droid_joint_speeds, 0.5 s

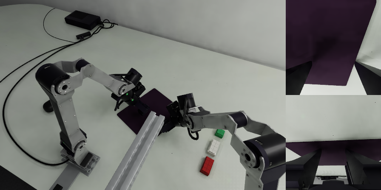R joints 42 120 62 3 -12 -17, 317 52 16, 27 53 -80, -89 45 -1, 52. L joints -12 99 41 -7 7 7, 328 199 16, 38 -20 -90, 37 93 -6, 88. Camera -106 -38 718, 56 28 -78, 45 -89 0

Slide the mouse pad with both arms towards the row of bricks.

[-0.20, -0.14, -0.22, 0.00, -0.21, -0.34, 0.39, -0.39, -0.03, -0.03, 0.03, -0.23, -0.51, 0.00]
